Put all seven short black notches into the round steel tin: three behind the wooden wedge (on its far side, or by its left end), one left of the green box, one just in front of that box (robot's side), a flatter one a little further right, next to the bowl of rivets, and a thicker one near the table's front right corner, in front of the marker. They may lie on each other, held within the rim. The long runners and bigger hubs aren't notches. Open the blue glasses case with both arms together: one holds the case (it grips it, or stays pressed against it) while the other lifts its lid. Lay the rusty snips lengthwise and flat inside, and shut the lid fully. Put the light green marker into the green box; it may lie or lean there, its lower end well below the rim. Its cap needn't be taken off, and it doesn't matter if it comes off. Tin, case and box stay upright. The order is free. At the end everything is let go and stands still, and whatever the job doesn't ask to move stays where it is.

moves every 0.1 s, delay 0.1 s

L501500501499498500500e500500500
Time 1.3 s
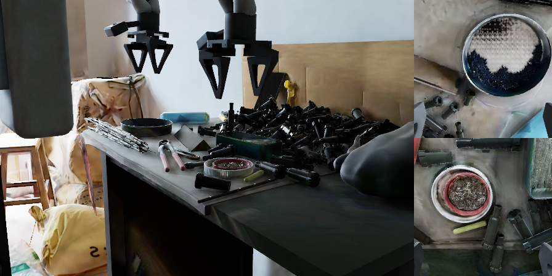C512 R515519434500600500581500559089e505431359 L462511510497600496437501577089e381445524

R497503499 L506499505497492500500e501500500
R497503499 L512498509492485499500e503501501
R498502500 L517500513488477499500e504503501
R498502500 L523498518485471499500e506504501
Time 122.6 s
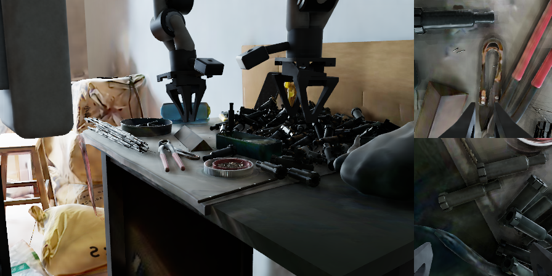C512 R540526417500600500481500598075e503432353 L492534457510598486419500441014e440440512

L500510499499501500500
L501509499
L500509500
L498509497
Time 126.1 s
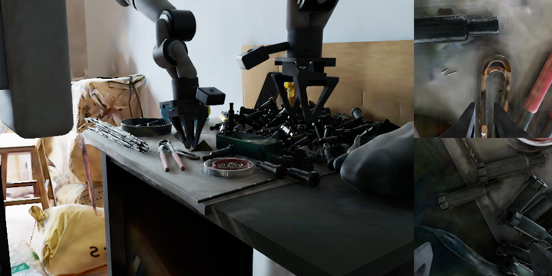C512 R540526417500600500481500598075e503432353 L492548456510599486418499442014e443449509

L502505499
L501504499
L501503499
L502504499
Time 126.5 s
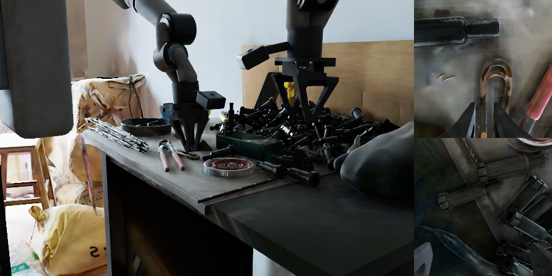C512 R540526417500600500481500598075e503432353 L493550455510598486418499442014e444450508

L502505500
L501505499
L502504499
L502502499
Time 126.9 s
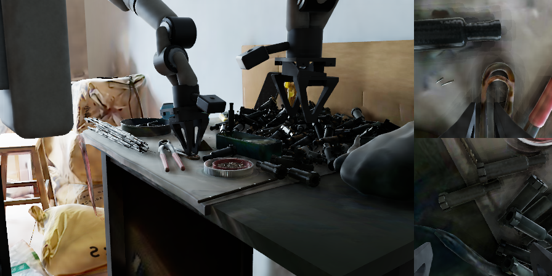C512 R540526417500600500481500598075e503432353 L493551455510599486418500442014e444451508

L502501499
L502502499
L502502499
L502502499
L502502499500500500486
L502502499500500500486
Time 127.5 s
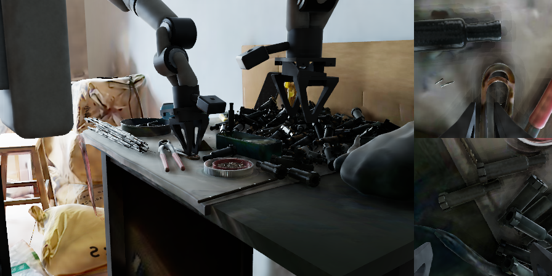C512 R540526417500600500481500598075e503432353 L493551455510599486418500442009e444452508

L500499499
hold
Le498504501
Le498504501
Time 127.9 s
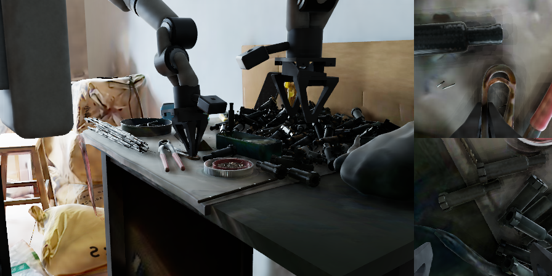C512 R540526417500600500481500598075e503432353 L493551455510599486418500443005e444452507

hold
hold
hold
L502498499499507500496
L504497498499515500496
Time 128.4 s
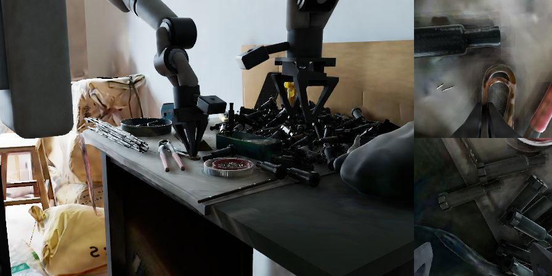C512 R540526417500600500481500598075e503432353 L493551454509598485416500446005e445451507

L504493500500515500496
L504489501501511500496
L505477504501505499496
L503468507
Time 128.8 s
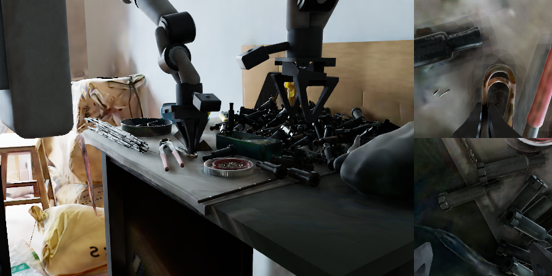C512 R540526417500600500481500598075e503432353 L493549454506598483408499460005e445445507

L500463507
L504462513
L505461515
L503463516
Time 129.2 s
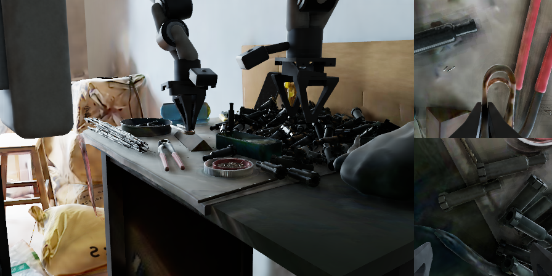C512 R540526417500600500481500598075e503432353 L492537456505598482408498462005e443435509

L504476512
L506488506
L505494500
L504495499
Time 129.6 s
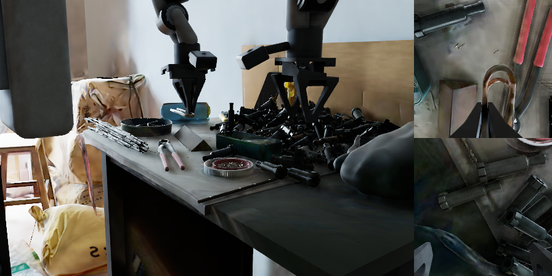C512 R540526417500600500481500598075e503432353 L492530460506599484408499461005e439429510

L504495500
L505495500
L504496500
L502498500
hold
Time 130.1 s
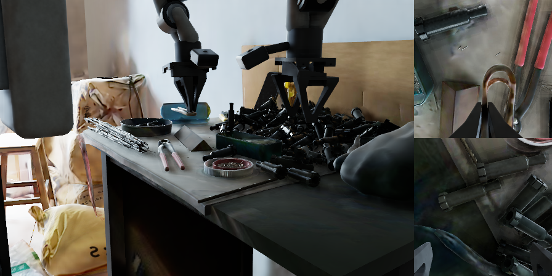C512 R540526417500600500481500598075e503432353 L493529460506598484408499461005e439428510

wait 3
L504499502e500500500
L516497511500497498496e499503502
L534493525500493496496e499506504
L547491544501488496496e498509506
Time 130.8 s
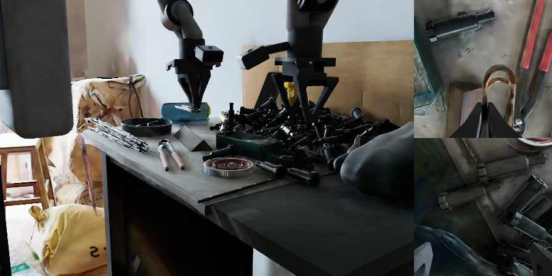C512 R540526417500600500481500598075e503432353 L500527463510598483410501457005e439429511

L550490558500484497496e497512507
L549490573499480497496e496514508
L541490588498477499496e494516509
L527493600497474501496e493518510
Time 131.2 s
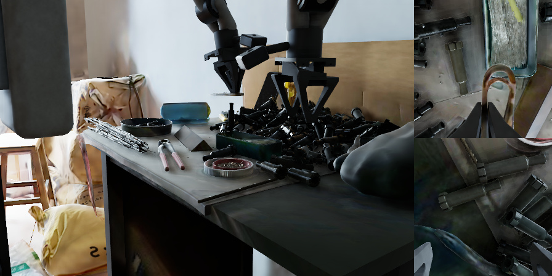C512 R540526417500600500481500598075e503432353 L519521486518597484422504438005e438433513

L510498607495471503496e492518510
L489505609493469505496e491519510
L470512604491469506496e489519510
L454518594489470507496e489518509
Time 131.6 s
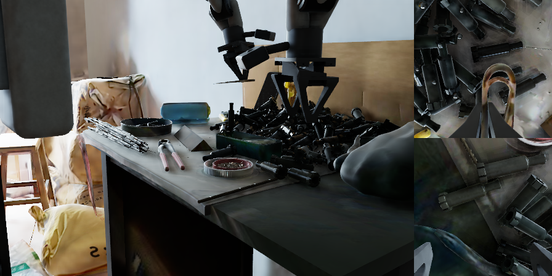C512 R540526417500600500481500598075e503432353 L523518534523596482458493409005e434441517

L442524581488471508496e489517508
L437527565487473508496e489516507
L438526548488477507496e490514506
L445524532489481505496e491511505
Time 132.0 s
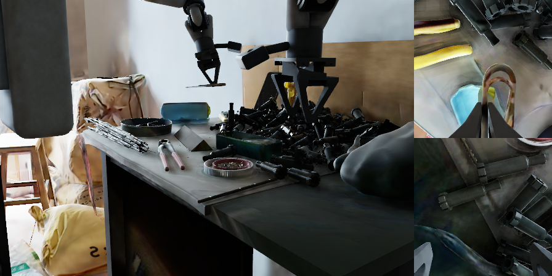C512 R540526417500600500481500598075e503432353 L503524561523594475492476403005e431446520

L458519520491486504496e494508503
L474512511495492503496e497505501
L490506503499497502496e499502500
L498503499
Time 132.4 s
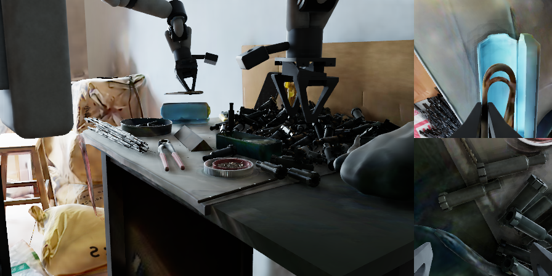C512 R540526417500600500481500598075e503432353 L488530569524592469511466407005e429449521

hold
L499502500
L499502500
L499502500
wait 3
L499506499
L498512497
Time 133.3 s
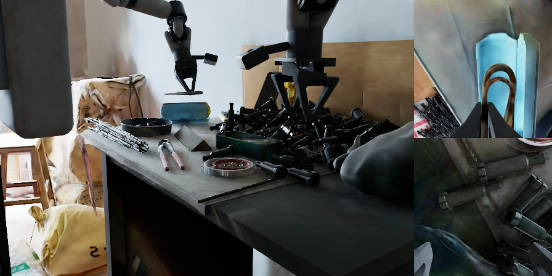C512 R540526417500600500481500598075e503432353 L488530569524592469511466407005e428449522

L497516495
L499517493
L499516494
L500515494
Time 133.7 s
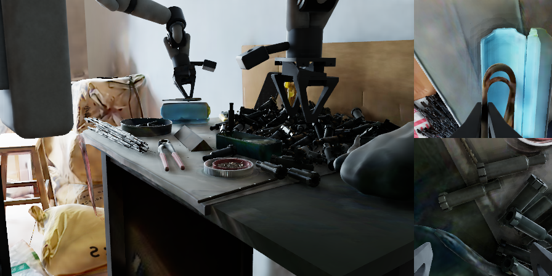C512 R540526417500600500481500598075e503432353 L486537568522593470513467407005e428452521

L502512495
L503511494
L506511491
L505509492
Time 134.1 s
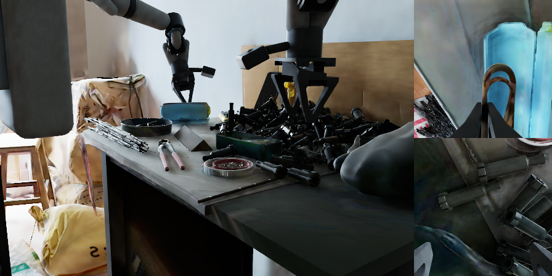C512 R540526417500600500481500598075e503432353 L486541567522593470513467406005e428454521

L504509491
L505510490
L504509491
L502511492
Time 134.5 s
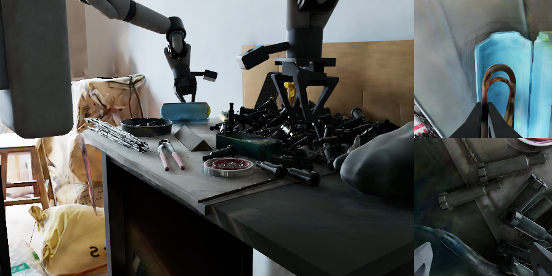C512 R540526417500600500481500598075e503432353 L488544564523593470512467406005e427456521

L503512490
L505512489
L504512491
L503509495
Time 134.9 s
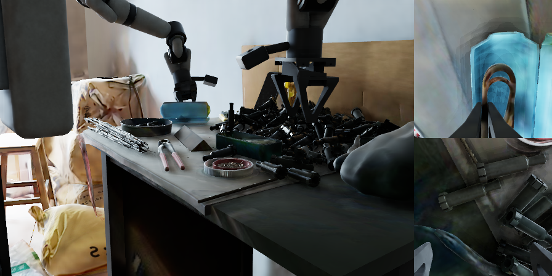C512 R540526417500600500481500598075e503432353 L488547562523593470512467406005e427458521

L501506497
L501502499499501499514
L502501500499501499508
L501501499499500499506
